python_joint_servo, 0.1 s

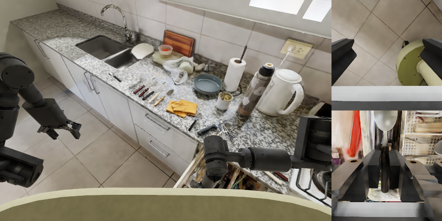R joints -39 85 2 -92 50 89 35, 291 -142 -86, 1 0 -100, 78 -63 1, 10. L joints -126 -80 112 -110 -34 138 -40, 466 411 124, -2 -1 -100, 2 -100 1, 78. Torso joints 155. Base. Camera 117 -1 688, 66 1 -75, 1 -100 0
right.servo_j([-0.689, 1.477, 0.028, -1.602, 0.879, 1.554, 0.614])
right.gripper.move(0.010)
left.servo_j([-2.203, -1.390, 1.954, -1.928, -0.590, 2.416, -0.700])
left.gripper.move(0.078)
torso.move(0.155)
base.move(0.000, 0.000, 0.000)

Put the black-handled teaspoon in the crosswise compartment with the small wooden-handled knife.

right.servo_j([-0.691, 1.477, 0.025, -1.594, 0.875, 1.548, 0.612])
right.gripper.move(0.000)
